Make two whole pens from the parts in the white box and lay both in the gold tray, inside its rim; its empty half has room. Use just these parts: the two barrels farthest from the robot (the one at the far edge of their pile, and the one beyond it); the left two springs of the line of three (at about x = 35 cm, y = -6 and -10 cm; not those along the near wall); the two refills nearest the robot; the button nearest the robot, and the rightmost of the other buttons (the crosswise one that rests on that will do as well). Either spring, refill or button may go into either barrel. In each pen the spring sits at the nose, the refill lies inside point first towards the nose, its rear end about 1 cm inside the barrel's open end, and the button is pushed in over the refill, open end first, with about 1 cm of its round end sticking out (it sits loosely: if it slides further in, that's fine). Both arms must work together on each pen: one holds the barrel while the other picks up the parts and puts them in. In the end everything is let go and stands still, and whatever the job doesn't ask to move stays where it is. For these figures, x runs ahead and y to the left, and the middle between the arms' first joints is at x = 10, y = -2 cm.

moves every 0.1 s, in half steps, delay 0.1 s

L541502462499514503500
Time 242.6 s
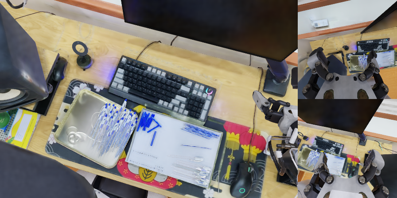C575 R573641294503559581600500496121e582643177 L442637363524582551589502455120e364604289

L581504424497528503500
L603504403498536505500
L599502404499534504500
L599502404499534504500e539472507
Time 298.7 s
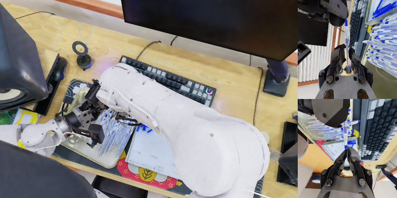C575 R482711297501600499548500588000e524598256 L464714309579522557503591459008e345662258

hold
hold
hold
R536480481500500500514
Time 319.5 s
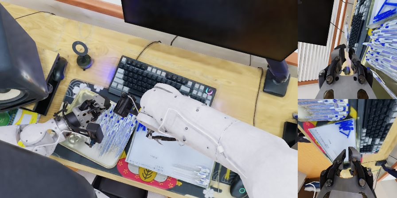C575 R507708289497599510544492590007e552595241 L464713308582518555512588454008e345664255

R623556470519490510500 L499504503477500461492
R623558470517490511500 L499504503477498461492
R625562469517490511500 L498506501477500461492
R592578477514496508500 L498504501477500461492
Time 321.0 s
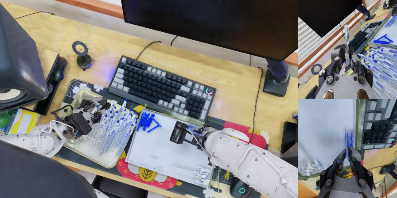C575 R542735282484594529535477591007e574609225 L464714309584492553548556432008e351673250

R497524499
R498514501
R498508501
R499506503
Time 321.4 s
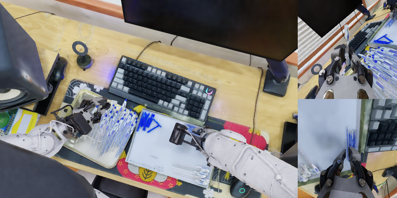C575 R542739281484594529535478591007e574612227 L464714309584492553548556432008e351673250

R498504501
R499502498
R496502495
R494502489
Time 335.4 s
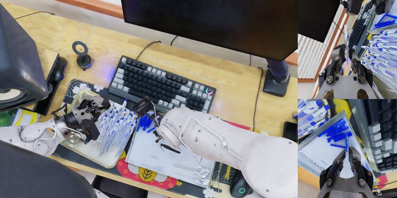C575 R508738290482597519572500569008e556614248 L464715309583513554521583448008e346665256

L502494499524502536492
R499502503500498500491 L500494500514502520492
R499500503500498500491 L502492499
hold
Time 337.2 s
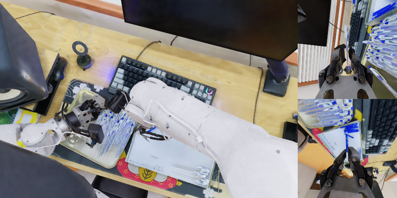C575 R496708289500600499552501585004e541594248 L464714309580522556504591459008e345662258

R458498520
R474504511
R489502504
R494500500
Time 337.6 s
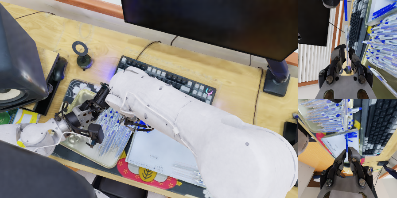C575 R489706293503600499549500587004e533595252 L464714309580522556504591459008e345662258

hold
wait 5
R496500501
R494502502500502500496
R494502502
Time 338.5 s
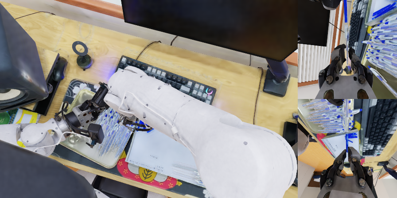C575 R488706293502600498549500587004e532595252 L464714309580522556504591459008e345662258

R496502501
R496500501
hold
R499500503
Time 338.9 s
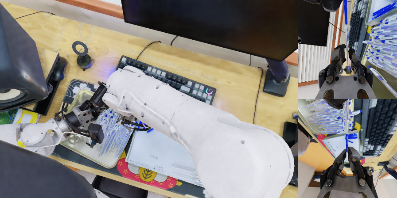C575 R487706293502600498550500587004e532595253 L464714309580522556504591459008e345662258

hold
hold
R498502501
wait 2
R498500501
hold
R499500503
R499502503
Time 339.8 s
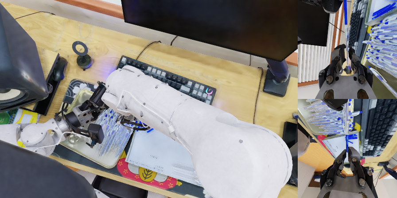C575 R487707293502600498550500587004e531596253 L464714309580522556504591459008e345662258

R496502501
R496500501
hold
hold
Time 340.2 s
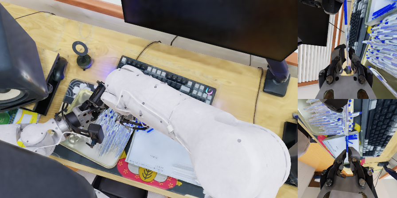C575 R486707294502600498550500587004e531596253 L464714309580522556504591459008e345662258

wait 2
R496502501
R492502503
R491504505
R491504505
R488504507
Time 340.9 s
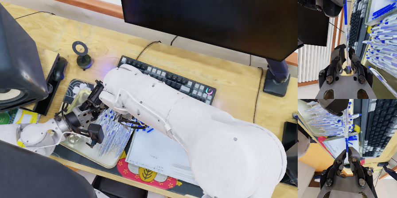C575 R485707294502600498550500587004e530597254 L464714309580522556504591459008e345662258

R482506509
R479508512
R477508513
R481508511
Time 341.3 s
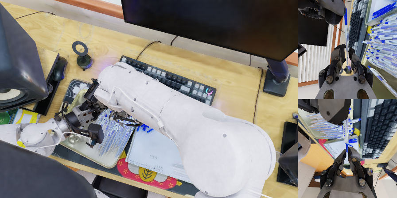C575 R481708296502600498550500587004e527599255 L464714309580522556504591459008e345662258

R484506508
R491504503500500500514
R496502501500500500505
hold
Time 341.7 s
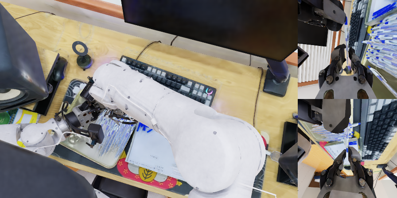C575 R479709298502600498550500587009e525600257 L464714309580522556504591459008e345662258

hold
hold
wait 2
R520494491
R537486480
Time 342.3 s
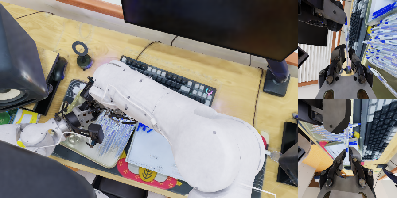C575 R479709297502600498550500587008e525600256 L464714308580522556504591459008e345662258

R536498487
R523512498
R507514502500500500491
R498508505500500500491
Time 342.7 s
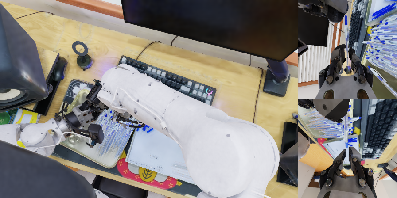C575 R484709295502600498550500587005e528599255 L464714308580522556504591459008e345662258

R492504507
R491504505
R493504505
R493502505
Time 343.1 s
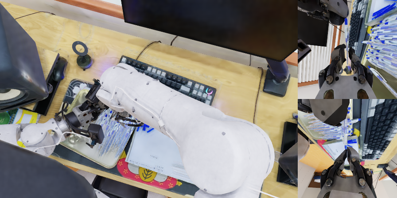C575 R482711297502600499550500587000e527600256 L464714308580522556504591459008e345662258

R496502501
hold
hold
hold
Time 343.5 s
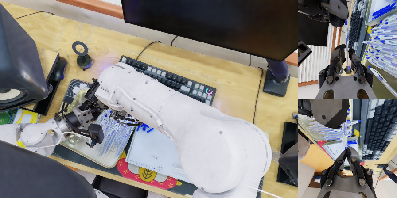C575 R482711297502600499550500587000e528599256 L464714308580522556504591459008e345662258

hold
R532482482499500498514
R564464464499500498510
R586456460500500500507 L489502500484486504492
R591456465 L480504497469472507492
R597460467 L483498487466470506492
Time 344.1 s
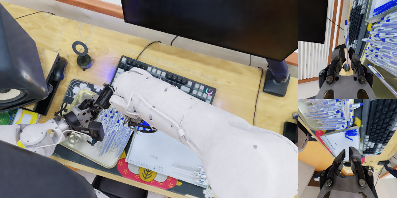C575 R494705290502600498549501587010e537593249 L462715310575529560505588452008e345662258

R597462467 L484496485465470504492
R559476481 L482498485463470505492
R519490495 L482496485465472504492
L478498487465472504492
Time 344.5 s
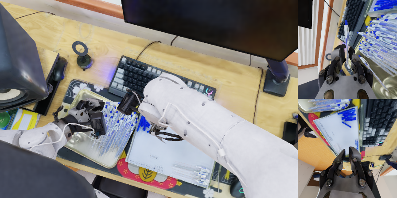C575 R508699285502600498550501587010e547587240 L456717308557549566515573433008e345662257

L476502485465470504492
L473504484467470502492
L471506485465470498492
L465510485464470494492
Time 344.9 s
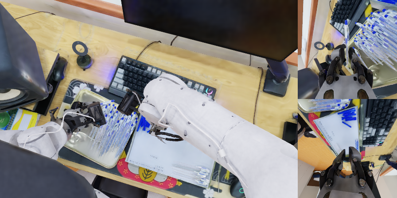C575 R508699285502600498550501587010e547587240 L449719305541568561530553421008e346664257

L462512484467470491492
L451522484467468491492
L444530480467468491492
L450532484468468493492
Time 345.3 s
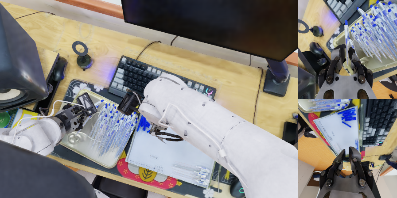C575 R508699285502600498550500587010e547587240 L440723301532581550551529419008e343662255

L458536485468468493492
L473540495469464496492
L480544499470462500492
L496542499474468499492
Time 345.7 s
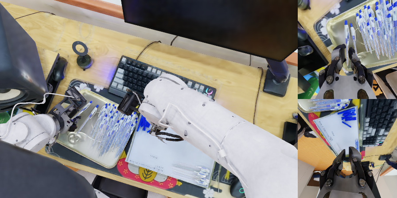C575 R508699285502600498550500587010e547587240 L432732298524590536572509431008e342662252

L498540501477472500492
L501536502487484500492
L503532503
L502520499500502500514
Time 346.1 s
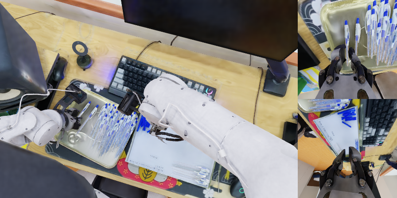C575 R508699285502600498550500587010e547587240 L431740298519594528582501443008e347668252

L501510496500502500509
L502502499500500500507
hold
hold
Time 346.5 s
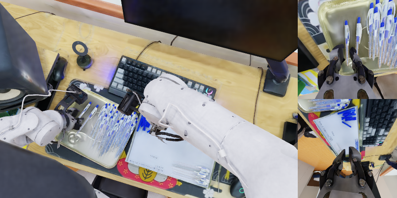C575 R508699285502600498550500587010e547587240 L431741298519594528582501442016e347668252

hold
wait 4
L502464499
L504428499
L523398498513508489500
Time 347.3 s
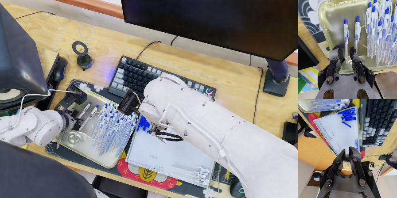C575 R508699285502600498550500587010e547587240 L431737297518595527582501442016e347667252

L540390494525514480500
L526434489517508488500
L506480494
hold
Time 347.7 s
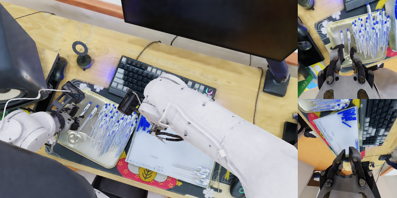C575 R508699285502600498550500587010e547587240 L437721296528589536579500438016e343663253

hold
hold
hold
hold
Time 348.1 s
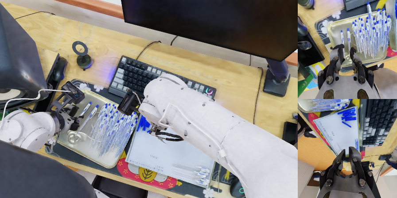C575 R508699285502600498550500587010e547587240 L437721296528589536579500438016e343663253

hold
hold
hold
hold
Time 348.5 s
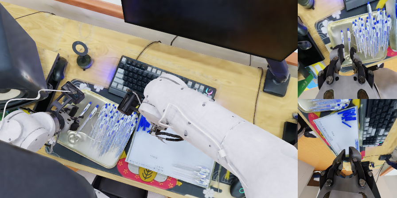C575 R508699285502600498550500587010e547587240 L436721296528589536579501438016e343663253

hold
hold
hold
hold
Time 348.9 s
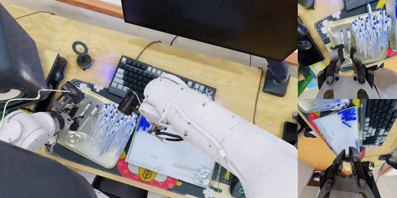C575 R508699285502600498550500587010e547587240 L436721296528589536579500438016e343663253

done
